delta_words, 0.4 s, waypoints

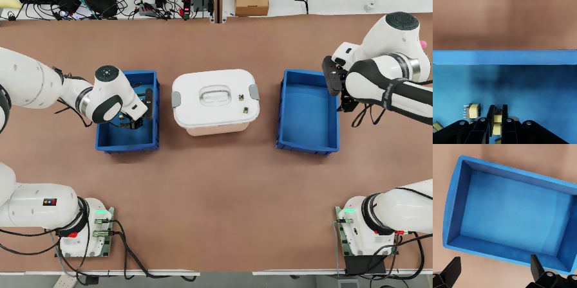R 414 800 462, 0 100 1, -12 -1 99, 90. L -334 1006 470, 0 100 0, 6 0 -100, 14. Camera 1040, -1 94 35, 100 1 0

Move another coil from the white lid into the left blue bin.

R right 0 L left 1 down 2 near 3 tipaway 0 open 20
